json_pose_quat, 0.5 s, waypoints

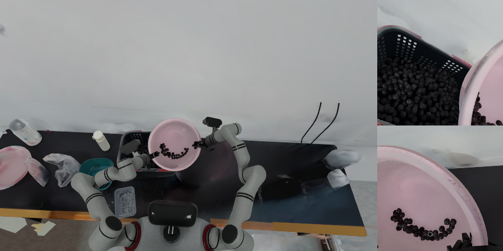R 481 -90 305, 17 45 -88, 15 -89 -43, 6. L 420 137 305, 56 -21 -80, 30 -85 43, 6. Camera -106 -46 1434, 54 0 -84, 4 -100 2
{"right": {"position": [0.481, -0.090, 0.305], "rotation": [0.228, -0.967, -0.054, -0.100], "gripper": 0.006}, "left": {"position": [0.420, 0.137, 0.305], "rotation": [0.172, 0.925, 0.211, 0.265], "gripper": 0.006}}

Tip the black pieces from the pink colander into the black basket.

{"right": {"position": [0.497, -0.068, 0.302], "rotation": [0.237, -0.959, -0.072, -0.135], "gripper": 0.000}, "left": {"position": [0.433, 0.161, 0.302], "rotation": [0.169, 0.914, 0.211, 0.304], "gripper": 0.000}}
